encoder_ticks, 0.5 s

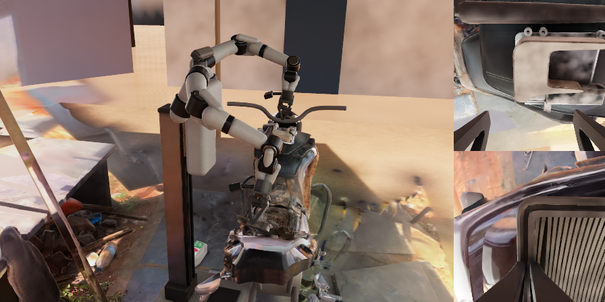R joints -62 62 -68 -76 -82 -74 -45, 397 -500 1005, -12 -57 -81, -8 82 -56, 4. L joints -112 57 -108 -84 -19 -71 -53, 355 292 1157, -13 14 -98, -5 99 15, 71. Torso joints 720. Base. Camera 661 -1640 1674, -28 90 -34, 95 30 0
1347,2758,1273,1182,1110,1210,1532,4,777,2691,819,1091,1836,1235,1446,71,720,0,0,2048

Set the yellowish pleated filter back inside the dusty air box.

1334,2764,1271,1179,1117,1204,1527,0,777,2691,819,1091,1836,1235,1446,72,720,0,0,2048
